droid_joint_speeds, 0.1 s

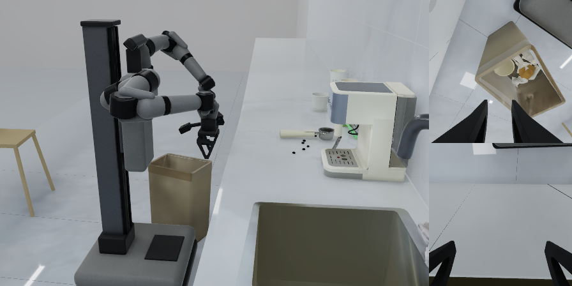R joints -27 85 -20 -142 -14 -47 -86, 308 -190 -15, 0 -1 -100, 3 100 -1, 89. L joints -92 72 -110 -114 37 50 -36, 256 323 -103, -11 7 -99, -86 -50 6, 23. Camera 484 -1691 573, -9 93 -34, 99 10 0

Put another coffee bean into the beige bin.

[0.00, 0.00, 0.00, 0.00, 0.00, 0.00, 0.00, 0.01, -0.14, 0.16, 0.47, -0.01, 0.62, 0.08, 0.10, 0.73]
